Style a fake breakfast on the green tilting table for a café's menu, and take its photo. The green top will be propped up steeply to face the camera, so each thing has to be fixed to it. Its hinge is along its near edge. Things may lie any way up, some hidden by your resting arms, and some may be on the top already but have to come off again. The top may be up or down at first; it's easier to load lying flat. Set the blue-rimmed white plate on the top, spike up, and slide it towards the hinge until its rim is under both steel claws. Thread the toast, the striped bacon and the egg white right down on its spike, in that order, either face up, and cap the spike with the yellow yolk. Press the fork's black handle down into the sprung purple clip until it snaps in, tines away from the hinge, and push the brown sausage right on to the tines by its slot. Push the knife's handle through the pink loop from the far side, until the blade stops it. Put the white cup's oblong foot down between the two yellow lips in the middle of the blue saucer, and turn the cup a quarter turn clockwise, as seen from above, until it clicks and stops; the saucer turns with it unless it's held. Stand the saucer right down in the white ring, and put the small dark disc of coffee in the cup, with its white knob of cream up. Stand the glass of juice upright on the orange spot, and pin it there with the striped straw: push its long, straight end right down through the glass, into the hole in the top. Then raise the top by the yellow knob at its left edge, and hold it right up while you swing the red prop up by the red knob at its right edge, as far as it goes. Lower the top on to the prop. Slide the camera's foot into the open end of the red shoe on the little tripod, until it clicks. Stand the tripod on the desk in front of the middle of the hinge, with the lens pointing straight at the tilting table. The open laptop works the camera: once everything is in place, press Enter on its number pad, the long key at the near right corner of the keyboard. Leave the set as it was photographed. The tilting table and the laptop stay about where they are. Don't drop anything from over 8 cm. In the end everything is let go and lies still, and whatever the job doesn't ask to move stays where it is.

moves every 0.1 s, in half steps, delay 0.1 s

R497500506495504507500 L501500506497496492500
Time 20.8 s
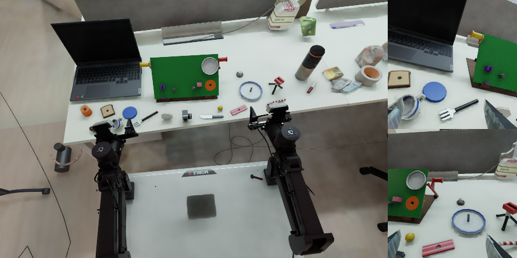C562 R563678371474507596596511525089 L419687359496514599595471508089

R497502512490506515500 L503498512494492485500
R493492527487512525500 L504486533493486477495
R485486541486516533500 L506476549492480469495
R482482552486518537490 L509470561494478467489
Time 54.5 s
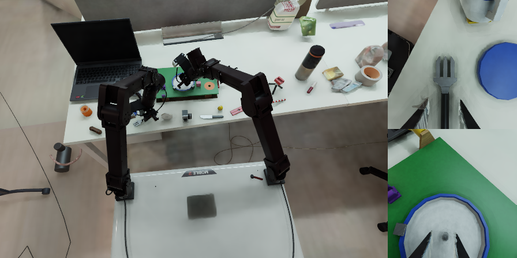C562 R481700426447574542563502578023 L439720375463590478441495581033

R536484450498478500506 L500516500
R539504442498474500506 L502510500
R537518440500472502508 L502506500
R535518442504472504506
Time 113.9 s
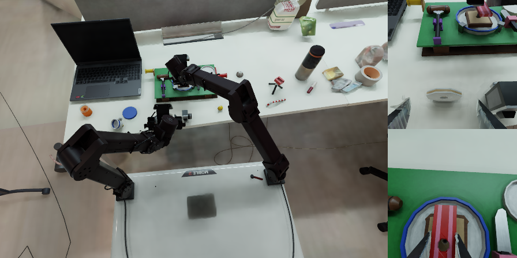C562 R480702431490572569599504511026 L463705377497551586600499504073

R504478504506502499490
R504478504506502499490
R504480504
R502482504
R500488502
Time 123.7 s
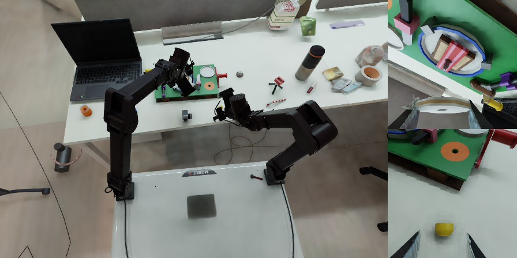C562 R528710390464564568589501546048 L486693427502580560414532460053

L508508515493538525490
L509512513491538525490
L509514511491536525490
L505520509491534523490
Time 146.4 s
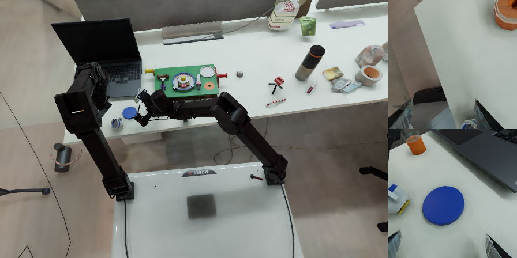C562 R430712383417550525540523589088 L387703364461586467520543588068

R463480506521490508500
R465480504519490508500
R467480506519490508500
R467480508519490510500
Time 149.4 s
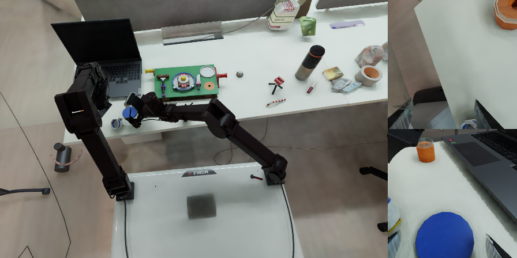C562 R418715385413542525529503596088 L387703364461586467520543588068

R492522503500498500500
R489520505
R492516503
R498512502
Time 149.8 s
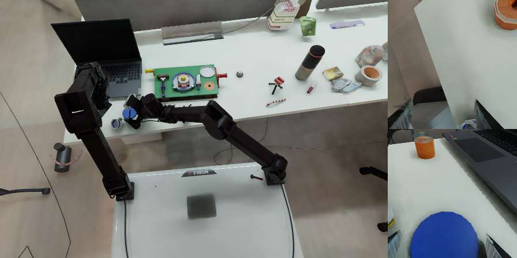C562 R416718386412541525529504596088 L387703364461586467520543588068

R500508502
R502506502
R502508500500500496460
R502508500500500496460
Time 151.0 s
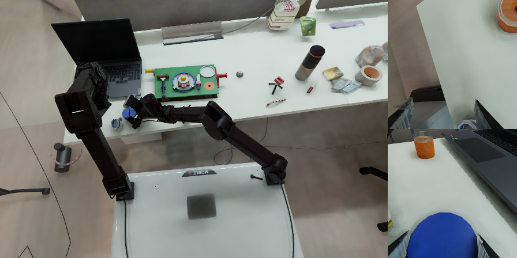C562 R416718386412541525528503596070 L389703364461586467512540591068

R504482500496502498490 L528496505515468510500
R506458499494502499490 L526494503513470510500
R514434498488506501490 L524496503511474507500
R518408500481510508490 L522496503509478505500
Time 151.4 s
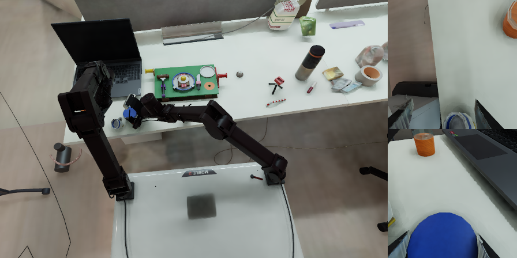C562 R418717385414546523529506595070 L394702365460586467492532594068

R516392504480512514490 L520496504508482503500
R526396505476514515490 L520496504507482505500
R538410500470516515490 L522496503507480505500
R532428498476512513490 L520498500506484503500
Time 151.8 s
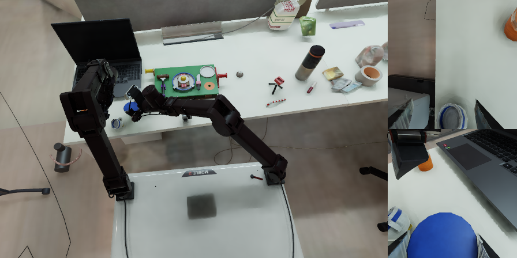C562 R424703386415547524538521590070 L397701365460586467480527594068

R536432498476512515490 L520498502508482503500
R547436495470514517490 L524496503507480505500
R557432498468516518490 L528494503509476507500
R558432501467518520490 L528494503509476507500
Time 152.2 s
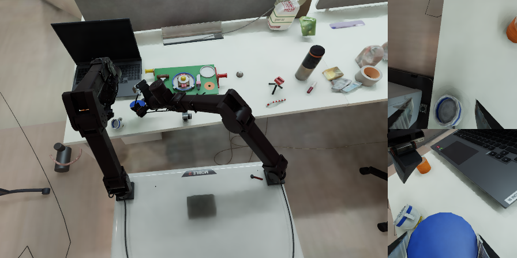C562 R434696386416548524545539580070 L401700366460586468469521593068

R559438499467518520490 L526496503509474505500
R559444499465518520490 L526496501509474505500
R553448498469516521490 L528498501509474507500
R546452499474514519490 L528500501511472507500
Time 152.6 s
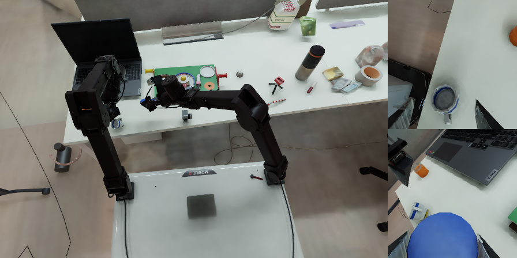C562 R447691387416548524551558564070 L406699367460586467454512588068

R532456498480510516490 L526506501511470507500
R522460499486506515490 L524510499511470507500
R516464498488506513490 L518516498509474507500
R516466500490506513490 L513522495507478505500
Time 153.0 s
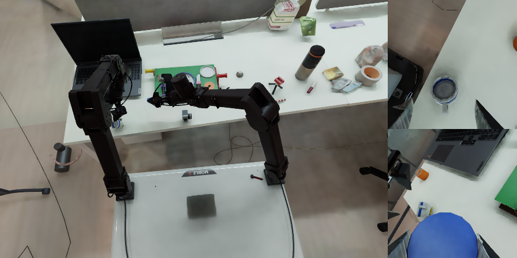C562 R453689387415548524552567553070 L410700368460585467439502580068

R518466500490506513490 L506526497505482505500
R518466500490506513490 L504526496506486503500
R518466500488506513490 L504518498504492500500
R516466500488504513490 L504508500
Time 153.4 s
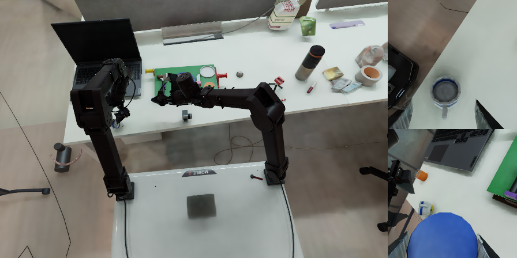C562 R458688387415548524553572545070 L411704367460585466433498574068

R518470500488506513490 L504502500
R518472498489506511490 L504502498
R516474498488506513490 L504502498
R516474500488506513490 L504502498
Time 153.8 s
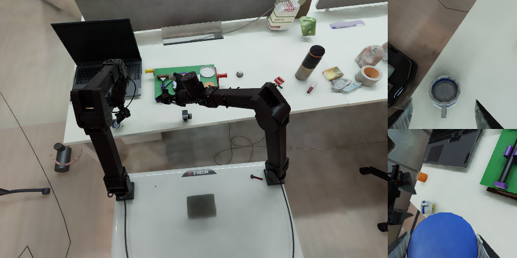C562 R463688387415548524553577536070 L411704367460585467432498574068

R516478500488506513490
R516480500488506513490
R514482500488506513490
R512484501488506513490
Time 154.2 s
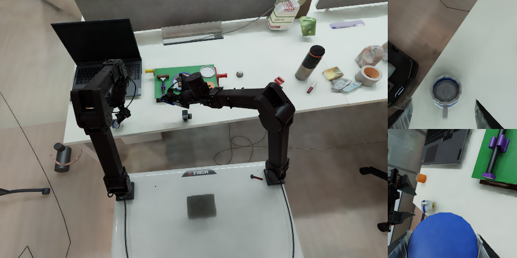C562 R467690387415548523553581525070 L411705367461586466432498574068

R504478500495504511490
R500480500497504512490
R500482500497504512490
R500484502495504509490
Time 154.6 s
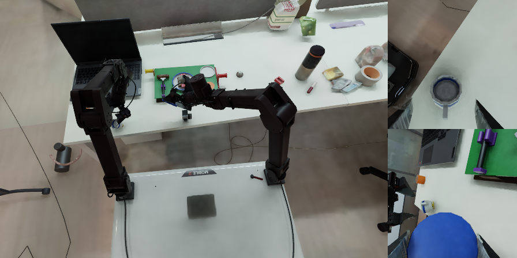C562 R469692387415548523552583519070 L411705367461586466432498574068

R498484504497502510490
R498488502497502510490
R498494502495502509490
R496490502497502508490
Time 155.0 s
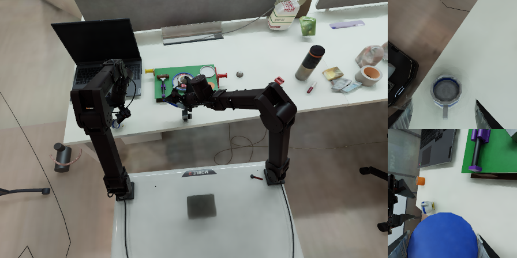C562 R470693388415547524551585514070 L411705367461586466432498574068

R494484501501500508490
R494480501503500508490
R494480501503500508490
R494482501501498506490
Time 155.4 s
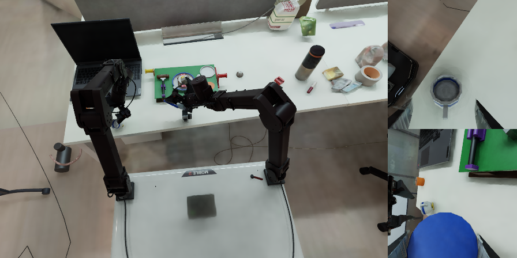C562 R470694388415547524551585514070 L411705367461586466432498574068

R494480501501498506490
R494484501
R498488502
R498490502
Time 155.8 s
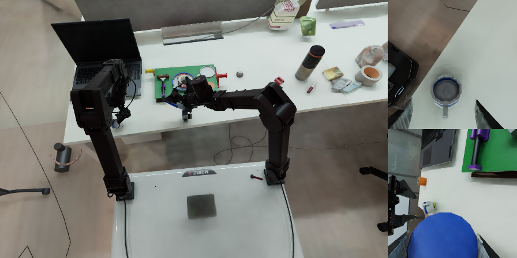C562 R470693388414545523549586514070 L411705367461586466432498574068

R498492500
R500494500
hold
hold
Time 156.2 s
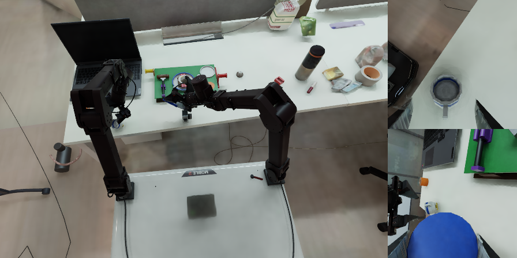C562 R470692388414545523548586514070 L411705367461586466432498574068

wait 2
R502492500494506503490 L498508500
R504484502485510506490 L496518498
R509482505477518509490 L494522497
R515486506469522510490 L492522499
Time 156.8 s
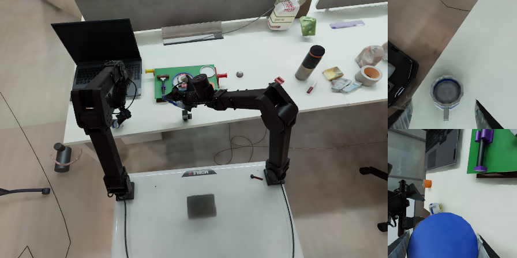C562 R470689388413543525545589505070 L411707367461586466432498573068

R519492508465524510490 L492522499
R523496511464526512490 L492522497
R527502511464526512490 L492524497
R527504513464526512490 L490524499
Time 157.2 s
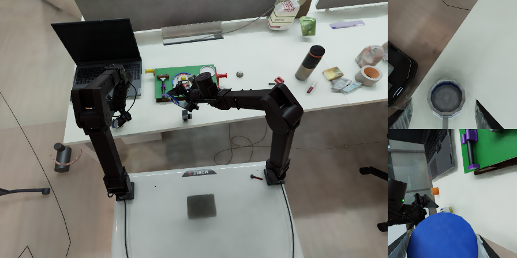C562 R475687391414541528537591479070 L411711366461586467432498573068

R527504513469524510490 L490524499
R525506511471522509490 L490524497
R523508511473520509490 L492518497
R525510511473520509490 L494512499
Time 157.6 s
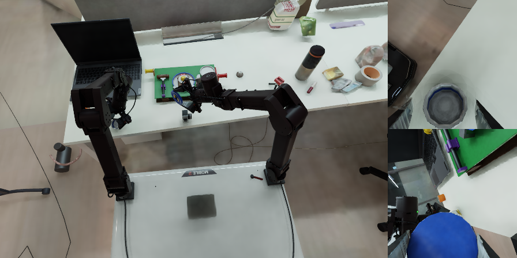C562 R480688393415541532526587458070 L410715365462586467432498573068

R525510511475518509490 L494508499
R523508511475518509490 L494506499
R521508508475518509490 L494504499496502502460
R521510507475518509490 L494504499496502502460
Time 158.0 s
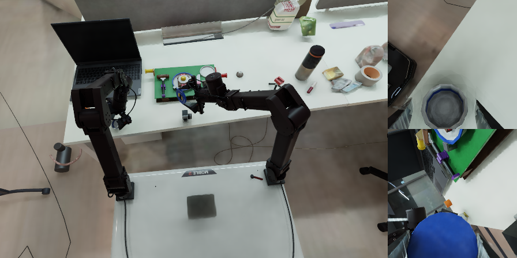C562 R485689396416541536515580442070 L410715365462586467432498573053

R523512509475518509490 L496502500498502502460
R523510509473518509490 L496502498498502502460
R523510509473518509490 L496502498498500502460
R521512507473518509490 L498502500498500502460
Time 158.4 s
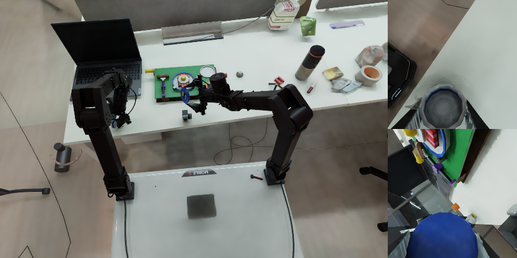C562 R490691398418542539503571429070 L409715365461586467432498574046

R521516507471518511490 L502482500500504500490
R521514508471520511490 L504462500504506500490
R517516508468522512490 L519446508510518497490
R515516510466522512490 L534442516517530496490
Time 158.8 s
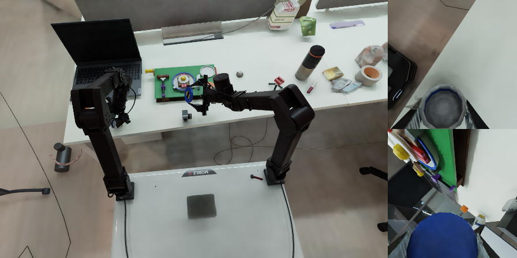C562 R494694399420543541489556418070 L410711366460587470436497576046

R507518511464524512490 L552454524519538496490
R501520510465524510490 L559464529521538496490
R491520507471520509490 L565472534521536494490
R485518504477516505490 L565472534521534494490
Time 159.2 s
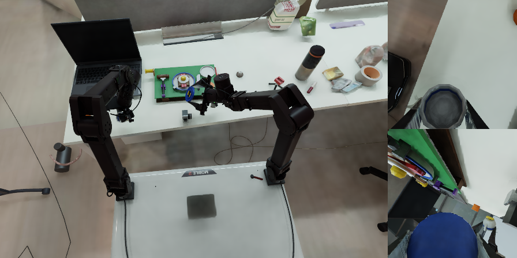C562 R495696400422545543473538412070 L420704370458590490456489589046

R490514503486510502490 L566476536521534494490
R498510502492506499490 L570476536521534494490
R502512502 L570476536521532494490
R502514500 L570476536521532494490
